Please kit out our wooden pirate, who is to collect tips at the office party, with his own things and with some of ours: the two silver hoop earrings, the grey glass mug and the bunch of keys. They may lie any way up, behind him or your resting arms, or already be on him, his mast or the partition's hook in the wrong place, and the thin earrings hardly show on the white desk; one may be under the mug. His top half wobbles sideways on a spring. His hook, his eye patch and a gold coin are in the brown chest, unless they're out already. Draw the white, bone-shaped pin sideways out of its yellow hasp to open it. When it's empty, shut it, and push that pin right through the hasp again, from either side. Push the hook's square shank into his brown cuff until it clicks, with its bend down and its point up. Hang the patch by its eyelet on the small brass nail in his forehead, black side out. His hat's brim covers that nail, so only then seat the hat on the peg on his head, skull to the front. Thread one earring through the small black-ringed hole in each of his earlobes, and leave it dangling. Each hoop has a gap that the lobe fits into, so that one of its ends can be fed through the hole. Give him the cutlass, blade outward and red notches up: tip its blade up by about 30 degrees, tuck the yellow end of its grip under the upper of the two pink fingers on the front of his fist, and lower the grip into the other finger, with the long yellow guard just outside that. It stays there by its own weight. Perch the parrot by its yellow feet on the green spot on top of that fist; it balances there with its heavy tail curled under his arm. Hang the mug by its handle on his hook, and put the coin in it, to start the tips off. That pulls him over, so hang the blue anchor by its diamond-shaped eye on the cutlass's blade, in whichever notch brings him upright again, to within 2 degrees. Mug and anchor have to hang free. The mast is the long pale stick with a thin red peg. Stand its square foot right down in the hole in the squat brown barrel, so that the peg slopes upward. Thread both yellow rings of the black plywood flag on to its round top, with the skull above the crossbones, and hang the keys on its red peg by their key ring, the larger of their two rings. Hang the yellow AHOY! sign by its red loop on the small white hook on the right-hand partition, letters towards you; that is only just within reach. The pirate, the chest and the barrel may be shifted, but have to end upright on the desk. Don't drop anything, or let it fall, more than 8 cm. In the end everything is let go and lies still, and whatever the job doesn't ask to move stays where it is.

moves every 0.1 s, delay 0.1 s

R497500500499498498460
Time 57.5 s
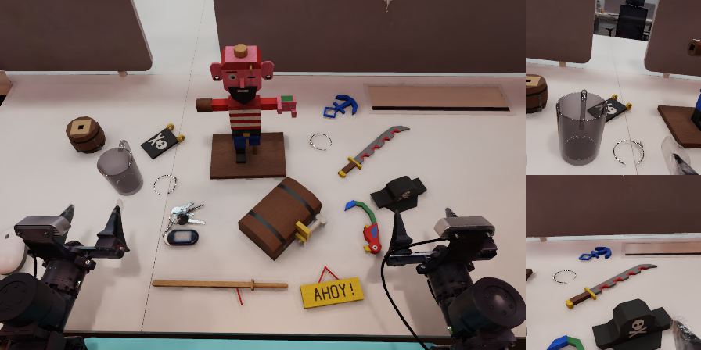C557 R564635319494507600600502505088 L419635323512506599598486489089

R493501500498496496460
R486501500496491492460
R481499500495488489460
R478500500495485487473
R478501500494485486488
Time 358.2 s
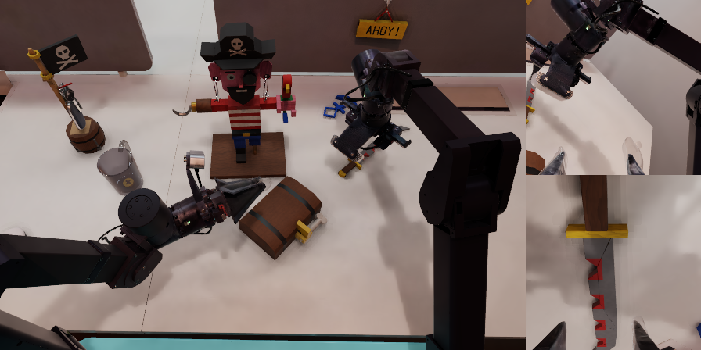C557 R559659377518597515433501575039 L495624326593488535516429431037

L496496481494514496500
L497497484495512498500
L498497486495510499500
L498498488496509499500
L498501490495508500500
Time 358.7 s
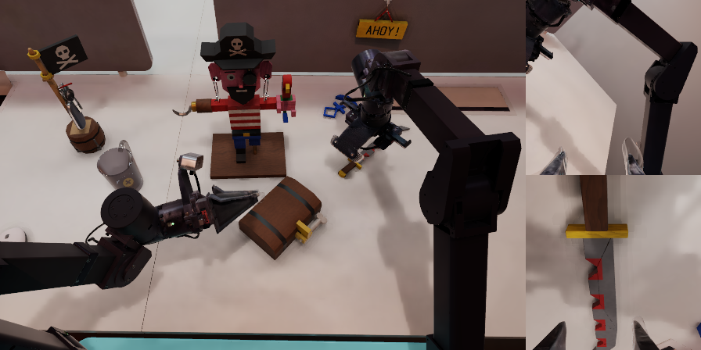C557 R559659377518597515433501575039 L493621319597485518501425434037

L498501491496507500500
L499501494497504500500
L499502495497504500500
L498500494497505500500
L498500493497506500500
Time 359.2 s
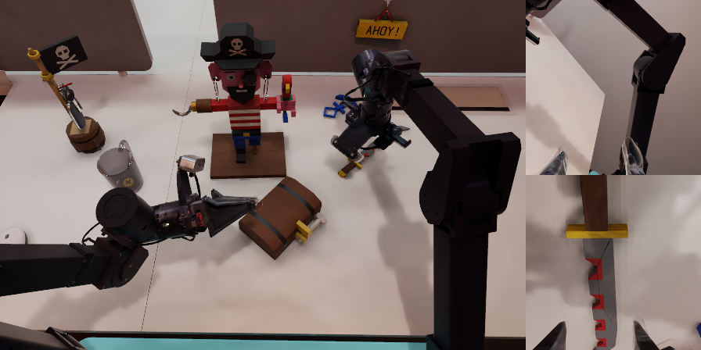C557 R559659377518597515433501575039 L493621316598485512496423437037

L499501495498504500500
L500502498
hold
L500502500
L500502500
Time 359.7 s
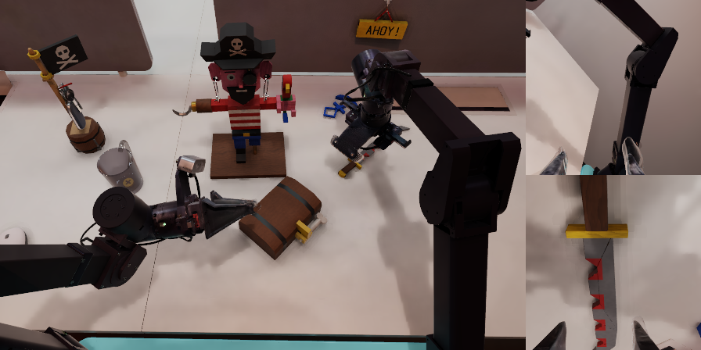C557 R559659377518597515433501575039 L492620315598485508493422438037

L500503500
L500502500
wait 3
R501507501
R503514502
R505522504
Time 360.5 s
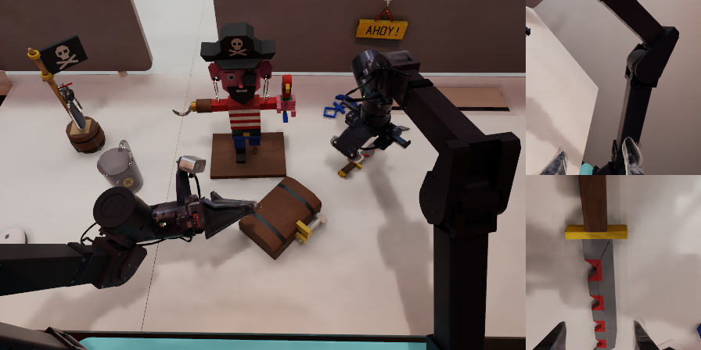C557 R559661377518597515433501575039 L492621315599485508493422438037

R507526506501501499500
R505522506
R503516504
R502510503
R503508503
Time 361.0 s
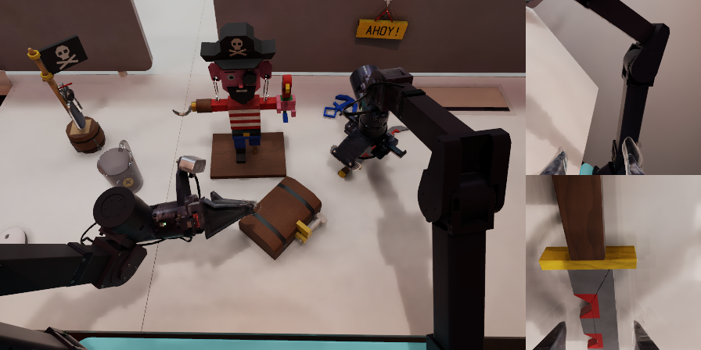C557 R561669378519597515434501575039 L492621315599485508493421438037

R502505502
R502502500
R501501500
hold
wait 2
R501501500500499500460
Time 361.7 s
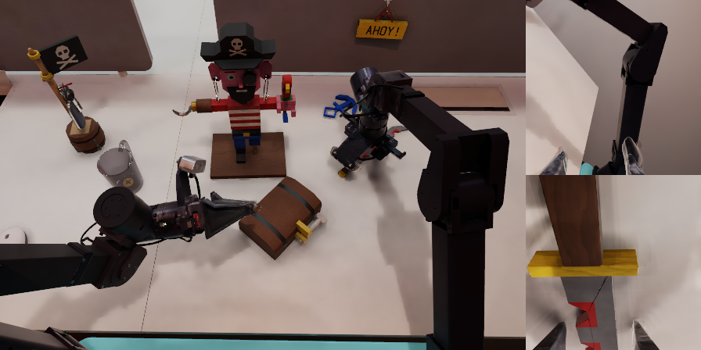C557 R561671379519597515434501575039 L492621315599485508493421439037

R501501500500500500460
R500501499500500501474
R499501499499500501478
R499501499499500501479
R499501499499500501479
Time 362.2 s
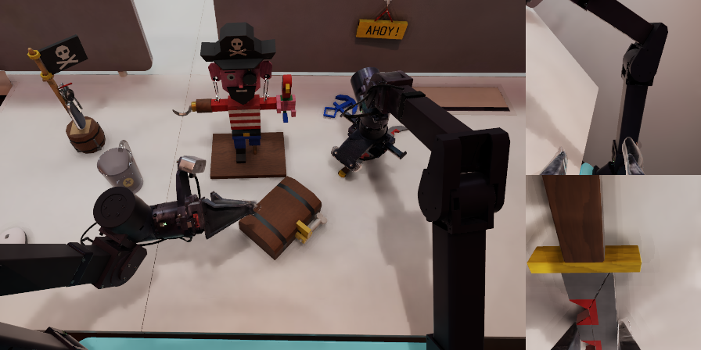C557 R562671379519597516434501575022 L492621315599485508493421439037

R499495499
R499488499
R499478499
R500471500
R500473500
R500477500
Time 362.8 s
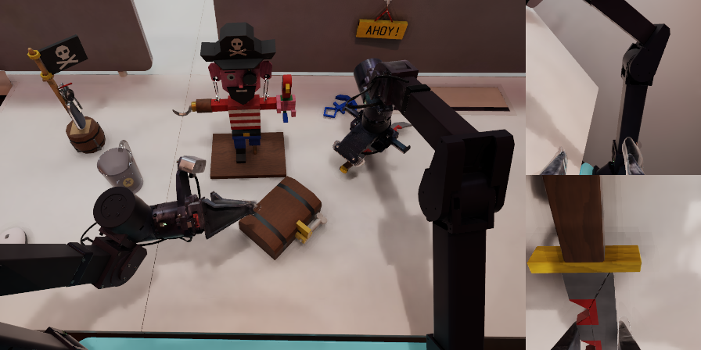C557 R562665379518597514434501575022 L492621315599485508493421439037

R500485501
R500491501
R500493501
R500494502
R500494502
